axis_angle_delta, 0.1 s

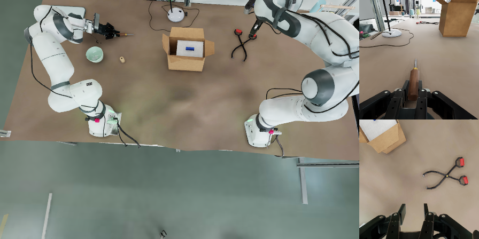R 448 -385 340, 1 0 -100, 87 -49 1, 40. L 647 518 19, 7 -91 -40, -100 -8 0, 22. Camera -317 -10 1201, 26 1 -97, 6 -100 1

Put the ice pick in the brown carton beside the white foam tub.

right position: 0.0 0.0 0.0; rotation: -0.55 0.84 0.03 0.1; gripper: 4.0
left position: 0.0 0.0 1.1; rotation: -0.77 -0.15 -0.62 0.1; gripper: 0.0
